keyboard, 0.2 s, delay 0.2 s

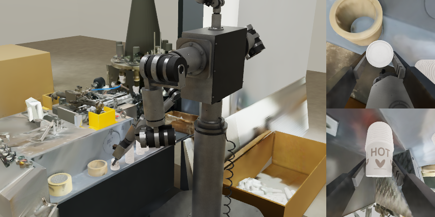R -123 861 2003, -70 71 -7, 11 0 -99, 37. L -246 887 1623, -47 87 17, 34 1 94, 37. Camera 939, 0 34 94, 100 0 0

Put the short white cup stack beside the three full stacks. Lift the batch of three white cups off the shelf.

R> r10 w1 x1 L> r11 w1 x2
